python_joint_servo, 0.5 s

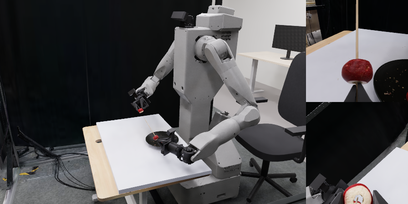R joints -27 -28 60 107 -72 -14 2, 475 194 240, 34 94 -7, 75 -31 -59, 29. L joints -20 35 11 -88 37 -16 75, 419 350 98, 43 -90 0, -90 -43 0, 1. Camera 872 1497 780, -32 -88 -34, -94 34 0
right.servo_j([-0.464, -0.489, 1.048, 1.866, -1.263, -0.237, 0.036])
right.gripper.move(0.029)
left.servo_j([-0.356, 0.604, 0.185, -1.530, 0.651, -0.285, 1.310])
left.gripper.move(0.001)

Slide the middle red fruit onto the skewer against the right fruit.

right.servo_j([-0.461, -0.463, 1.063, 1.843, -1.240, -0.219, 0.038])
right.gripper.move(0.028)
left.gripper.move(0.000)
